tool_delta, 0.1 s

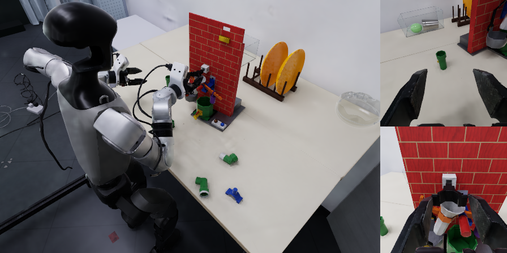R 17 500 734, 61 2 79, 79 0 -61, 43. L -193 564 832, 85 25 45, 43 14 -89, 59. Camera 683, 0 72 70, 100 0 0

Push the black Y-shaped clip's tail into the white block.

R500500500500500500457 L500500500500500500501
